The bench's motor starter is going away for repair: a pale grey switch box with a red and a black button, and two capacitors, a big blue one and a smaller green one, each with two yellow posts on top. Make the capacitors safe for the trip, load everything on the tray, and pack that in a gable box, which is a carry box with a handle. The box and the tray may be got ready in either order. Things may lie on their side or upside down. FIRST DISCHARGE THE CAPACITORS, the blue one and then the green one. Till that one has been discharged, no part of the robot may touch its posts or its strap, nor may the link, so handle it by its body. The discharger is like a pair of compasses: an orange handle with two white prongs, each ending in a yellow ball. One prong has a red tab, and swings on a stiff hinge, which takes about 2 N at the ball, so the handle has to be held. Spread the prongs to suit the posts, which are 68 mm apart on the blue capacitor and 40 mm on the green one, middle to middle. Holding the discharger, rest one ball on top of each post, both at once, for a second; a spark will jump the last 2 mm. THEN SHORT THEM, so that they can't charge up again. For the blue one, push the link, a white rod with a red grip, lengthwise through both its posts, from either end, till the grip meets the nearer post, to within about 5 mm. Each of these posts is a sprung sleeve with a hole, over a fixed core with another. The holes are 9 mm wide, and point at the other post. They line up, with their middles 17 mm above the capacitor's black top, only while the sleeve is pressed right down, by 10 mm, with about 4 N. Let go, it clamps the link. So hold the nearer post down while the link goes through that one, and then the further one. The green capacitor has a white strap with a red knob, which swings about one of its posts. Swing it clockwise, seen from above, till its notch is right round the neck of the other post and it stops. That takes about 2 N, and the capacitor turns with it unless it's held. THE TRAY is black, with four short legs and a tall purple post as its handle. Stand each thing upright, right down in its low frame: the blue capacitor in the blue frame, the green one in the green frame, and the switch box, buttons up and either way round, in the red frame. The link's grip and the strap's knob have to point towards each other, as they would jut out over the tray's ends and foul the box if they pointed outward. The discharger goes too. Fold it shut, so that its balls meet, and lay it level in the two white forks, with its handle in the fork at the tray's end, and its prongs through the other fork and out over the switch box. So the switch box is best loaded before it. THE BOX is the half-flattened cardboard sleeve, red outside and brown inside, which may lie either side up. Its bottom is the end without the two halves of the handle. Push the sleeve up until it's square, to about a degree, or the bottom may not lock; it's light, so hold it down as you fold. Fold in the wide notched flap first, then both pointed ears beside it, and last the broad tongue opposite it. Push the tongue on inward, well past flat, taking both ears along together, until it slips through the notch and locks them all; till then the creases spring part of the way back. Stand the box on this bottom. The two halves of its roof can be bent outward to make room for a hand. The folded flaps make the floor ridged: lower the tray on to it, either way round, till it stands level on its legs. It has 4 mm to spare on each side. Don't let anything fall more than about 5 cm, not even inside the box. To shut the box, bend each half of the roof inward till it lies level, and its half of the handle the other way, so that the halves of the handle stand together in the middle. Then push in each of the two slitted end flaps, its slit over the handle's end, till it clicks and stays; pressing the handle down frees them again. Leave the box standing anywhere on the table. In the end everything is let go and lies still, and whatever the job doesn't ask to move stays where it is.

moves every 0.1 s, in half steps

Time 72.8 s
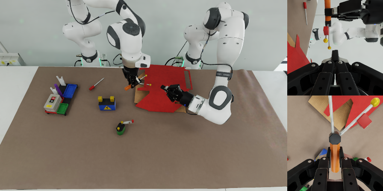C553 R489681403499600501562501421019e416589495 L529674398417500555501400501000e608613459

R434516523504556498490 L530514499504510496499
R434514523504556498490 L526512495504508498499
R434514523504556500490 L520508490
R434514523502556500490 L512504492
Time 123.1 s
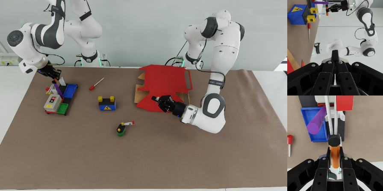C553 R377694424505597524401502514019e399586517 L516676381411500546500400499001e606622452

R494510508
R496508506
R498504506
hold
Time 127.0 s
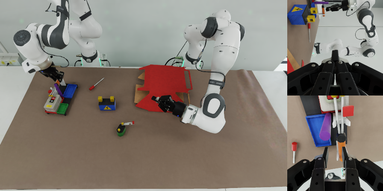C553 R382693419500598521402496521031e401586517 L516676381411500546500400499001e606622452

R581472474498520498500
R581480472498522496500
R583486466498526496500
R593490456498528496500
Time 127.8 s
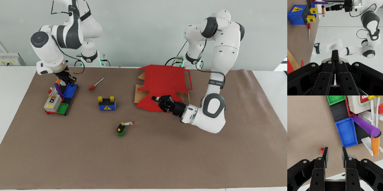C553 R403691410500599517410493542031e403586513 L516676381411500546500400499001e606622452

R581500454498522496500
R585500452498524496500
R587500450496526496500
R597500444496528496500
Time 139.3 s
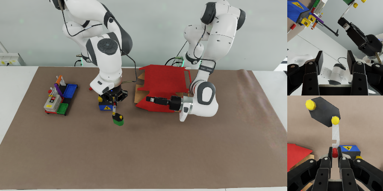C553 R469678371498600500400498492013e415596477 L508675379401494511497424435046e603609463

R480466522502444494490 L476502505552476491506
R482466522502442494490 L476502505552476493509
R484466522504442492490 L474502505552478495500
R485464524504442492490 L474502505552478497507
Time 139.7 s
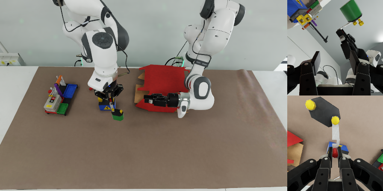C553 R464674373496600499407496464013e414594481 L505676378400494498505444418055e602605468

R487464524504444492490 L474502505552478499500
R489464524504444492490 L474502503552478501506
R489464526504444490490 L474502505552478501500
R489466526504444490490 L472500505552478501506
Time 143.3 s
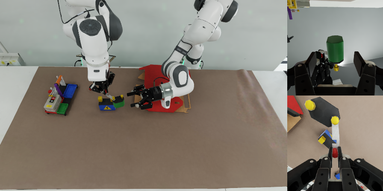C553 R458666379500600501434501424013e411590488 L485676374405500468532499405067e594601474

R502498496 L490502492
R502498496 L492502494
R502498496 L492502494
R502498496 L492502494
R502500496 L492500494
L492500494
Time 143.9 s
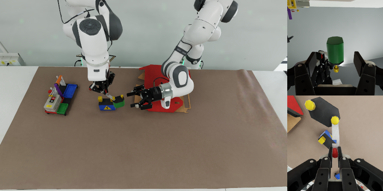C553 R458665379500600501434501424013e411590488 L485676374405500468532499405067e594602474

L492500496
L492502496
L492502496
L492502496
L492502496
L492502496
L494502496
L496500496
hold
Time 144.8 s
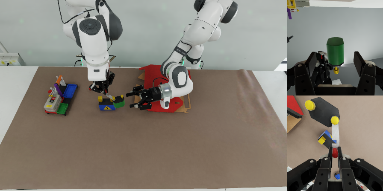C553 R458665379500600501434501424013e411590488 L484676374405500468532500405067e594602473

hold
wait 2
L482500494502500500500
R502502498 L464498487504502498500
L452500483
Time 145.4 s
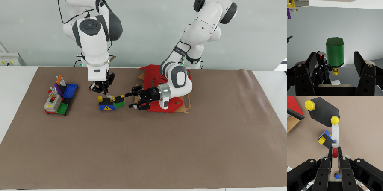C553 R459666379500600501435501424013e411590488 L482675373405501468532501405067e593603472

L446500481
L450504483
L454504481
L462504483
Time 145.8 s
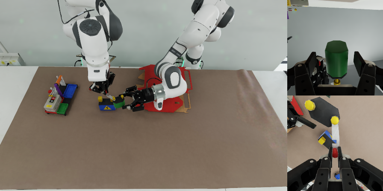C553 R459666379500600501435501424013e411590488 L474675371405502469531502405067e590606469

L468502483
L480502490
L490500492
L498500496
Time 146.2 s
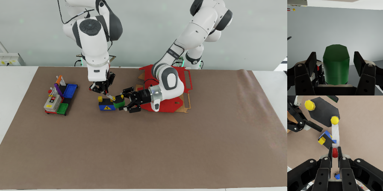C553 R459666378500600501435501424013e411590488 L471676370405502469531502405067e589608467

hold
L502498498500500500460
L502498498500500500460
L500498498500500500460
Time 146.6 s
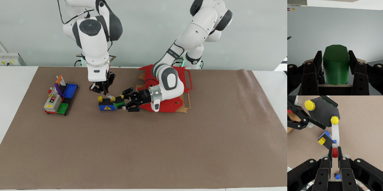C553 R459666378500600501435501424013e411590488 L471676369405502469531502405043e589608467

L500498498498500500460
L500498500498502500463
L500498500498502500463
L500498500498502500463
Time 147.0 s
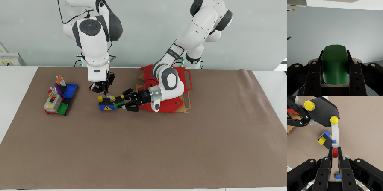C553 R459666378500600501435501424013e411590488 L471676369405502469532502405037e589608467

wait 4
R508500506500516502490
R514500512500532502490
R520500516502546502490
R524500520502552502490 L500498504
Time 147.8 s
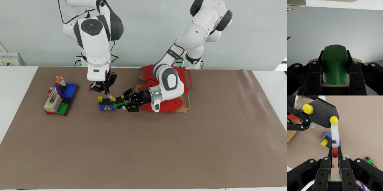C553 R460666379500600501424501435013e411590488 L471676368405502468532502405037e589608467

R524500520502556502490 L498498506
R526498521502558502490 L496498508
R526498519502558502490 L496496508
R526498517500558502490 L496496508
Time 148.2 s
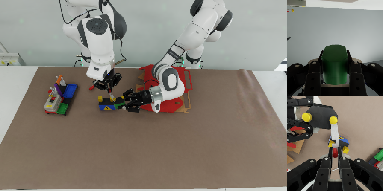C553 R464666381500600502409501458013e412590488 L472676368405502468532502405037e589608467

R528498513500556502490 L496496508
R528498511500556502490 L496496508
R528498507500556502490 L496496508
R530498505502558502490 L496496508
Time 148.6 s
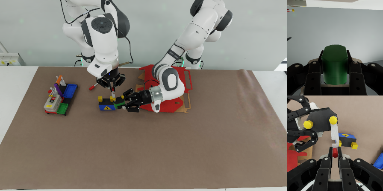C553 R468665383500600501401500486013e413591488 L471676369405502469531501405037e589608467

R530498501502558502490 L496496506
R530500497502558502490 L498498506
R532500493502556502490 L500498504
R530502491502556502490 L500498504
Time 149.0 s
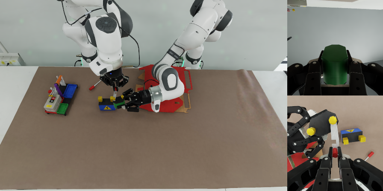C553 R472665384501600502401500515013e414591487 L471676369405502469531501405037e589608467

R530502487502556502490 L500498504
R530502485500556502490 L500498504
R528502483500556504490 L500498504
R526502479500556504490
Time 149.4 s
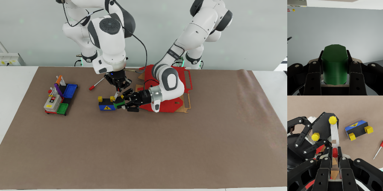C553 R476665383502600503409500542013e415592484 L471676369405502469531501405037e589608467

R526502477500556504490
R525502475500556504490
R523502472500556506490
R521504470500556506490
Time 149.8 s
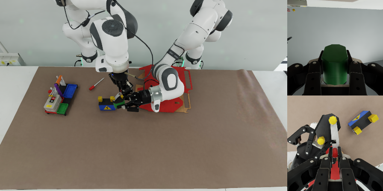C553 R479665381503600504423500563013e416594481 L471676369405502469531501405037e589608467

R519504468500556506490
R517504466498556506490
R515504464498556508490
R513506462498556508490
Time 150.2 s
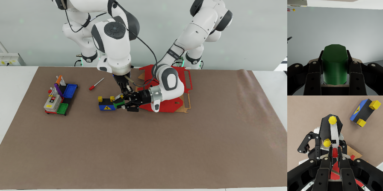C553 R483665378504600504447498585013e418596477 L471676369405501469531501405037e589608467

R509506470498538508490
R505506470498536508490
R503506468498536508490
R503504468498534508490
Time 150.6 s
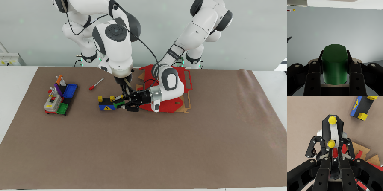C553 R484665375504600505464497593013e419598474 L471676369405501470530501405037e589608467

R501506468498536508490
R501506466496538508490
R499506466496538508490
R497506472496526508490
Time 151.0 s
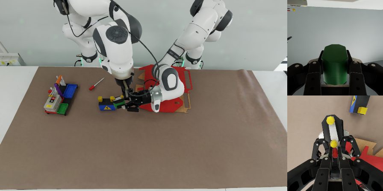C553 R485665373504600505480495598013e420599472 L471676369405501469531502405037e589608467

R497506474496516506490
R495506476494510506490
R495506476494508506490
R493506476494506506490
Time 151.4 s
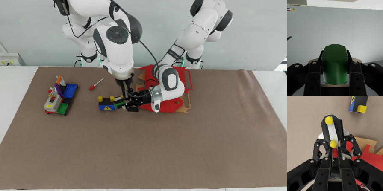C553 R485665373504600506483495598013e420600472 L471676369405501469531502405037e589608467

R493506476494506506490
R493506476494506506490
R493506476494506506490
R493506476494506506490
R493506476494506506490
R493508476494504506490
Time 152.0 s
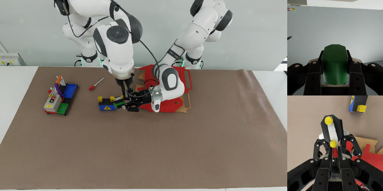C553 R485665373504600505484495599013e421600472 L471676369405501469531502405037e589608467

R493508476494504506490
R493508476494502506490
R493508476494502506514
R493508476494502506512
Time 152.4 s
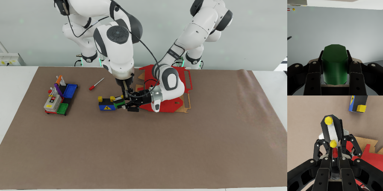C553 R485665373504600505485495599016e421600472 L471676369405501469531502405037e589608467

R493508476494502506512
R492508480496502506505
R494506482496502504500 L502502496
R492506484496502504500
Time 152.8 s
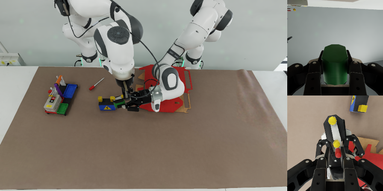C553 R486665372503600505485496599025e421600471 L471676369405502470530502405037e589608467

R492506484496502504500
R490506484496500504500
R490506484496500504500
R490506484496500504500
R490506484496500504500
R478500488494486504517
R466496493492472504517
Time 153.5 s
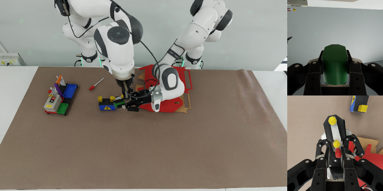C553 R485665372503600505483496598031e421600471 L471676370405501470530501405037e589608467

R466496493492472504516
R458498497494478504519 L504502494
R452498497496486504515 L506504492
R444500495496488504515 L506504492
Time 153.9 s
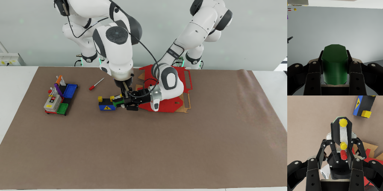C553 R483665370503600503474498597053e421600471 L470675370405501470530500405037e589608468

R444500499496490504506 L506504492
R454500509498492504500 L508504490
R460502515498492504500 L508502490
R462500517498492504500 L506502492
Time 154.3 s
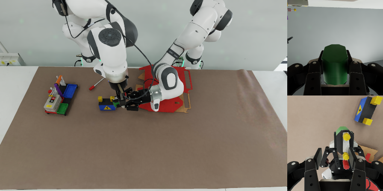C553 R479665367503600503472498596057e419600471 L471676370405501470530500405037e589608468

R462500519498492504500 L504502492
R468500523498492504500 L504502494
R474498523498494504500 L504502494
R477498526498494504500 L504502494
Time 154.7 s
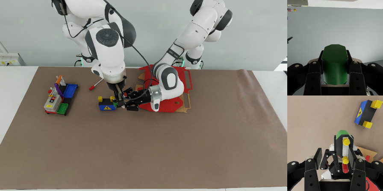C553 R477665367503600502471499596057e419600471 L471676370405501470530500405037e589608468

R479498526498496504500 L504502494
R479500526498496504500 L504502494
R480500524500496504500 L504502494
R480500524500496504500 L502500496
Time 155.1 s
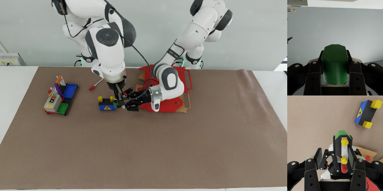C553 R477665367503600502471499596057e419599472 L471676370405502469531500405037e589608467

R480498524500496504500
R480498524500496504500
R480498524500496504500
R480498524500496504500
R480498524500496504500
R480500524
R484504520
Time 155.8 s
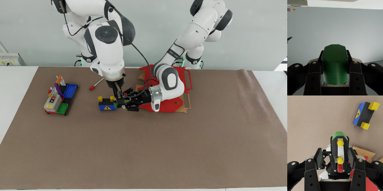C553 R476664368502600502470499595057e418598473 L471676370405502469531501405037e589608467

R488508514
R494510508
R496512504
R498512502
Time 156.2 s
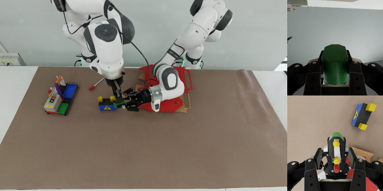C553 R475664370502600502470499595057e418597475 L471676370405502469531501405037e589608467

R498512502
R498512500
R498510500
R498510500
R498510500
R498510500
R498510500
R498510500
R498506500
hold
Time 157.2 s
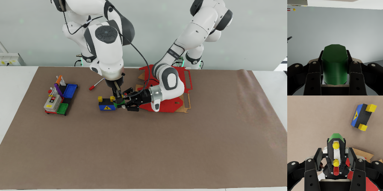C553 R475665370501600502470499595056e418597475 L471676370405501469531501405037e589608467

hold
hold
R502510502502496496500
R504518504506494492500
R506524506508492490500
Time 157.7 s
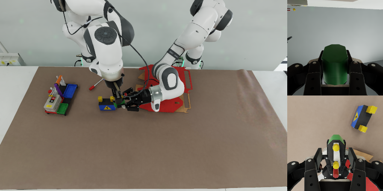C553 R474666370501600502467498595056e417597474 L471676369405501469531501405037e589608467

R510522506508494488500
R516520506508498488500
R520520506506500490500
R522520506506500490500
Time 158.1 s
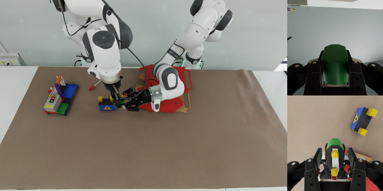C553 R472669370501600503465497594056e417597474 L471676369405502469531501405037e589608467

R522522506506500490500
R522516506506502490500
R522510504506502490500
R522506504504502490460
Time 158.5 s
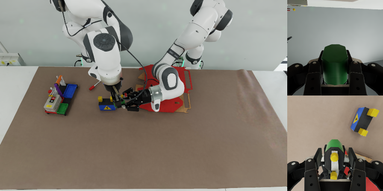C553 R472671370501600504465497594056e417597474 L471676369405502469531501405037e589608467

R522504504504502490460
R522504504506502490460
R522502506506502490460
R522502506506502490463
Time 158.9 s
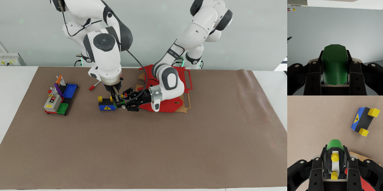C553 R472671370502600503465497594037e417597474 L471676369405502469531501405037e589608467

R522502506506502490463
R522502506506502490463
R522502506506502490490
R522502506506502490490
R522502506506502490490
R520502506504502492490
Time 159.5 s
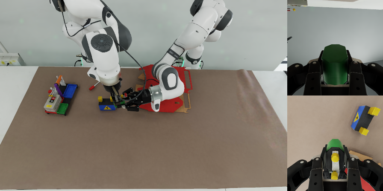C553 R473671370504600505466497594037e416597474 L471676369405502469531501405037e589608467

R520502504504500494490
R520500504
R520500504
R520500504
R520500504
R520500504
R520500504
R520500504
R520498504
R520498506
R520498506
R520498506
R520498506
